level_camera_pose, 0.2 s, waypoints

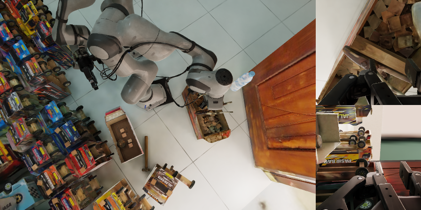R -326 911 299, 44 -5 -90, -3 -100 4, 29. L 274 981 227, 6 100 -6, 70 0 72, 44. Camera 1229, 1 98 21, 100 -1 0
R418728325544495410497400504029 L569745307506600494570500572044

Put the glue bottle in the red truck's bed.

R419728325544495410497400504029 L573748325506600496553500585044
